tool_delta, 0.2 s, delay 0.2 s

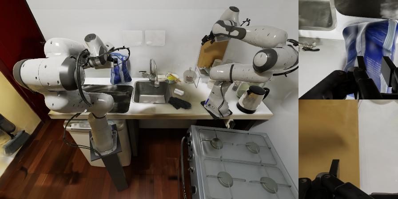R 504 495 1254, -16 86 48, -94 1 -33, 89. L -290 574 1011, 12 83 54, -99 11 5, 28. Camera 908, 0 68 73, 100 0 0

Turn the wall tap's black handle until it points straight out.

L456405613521500517484
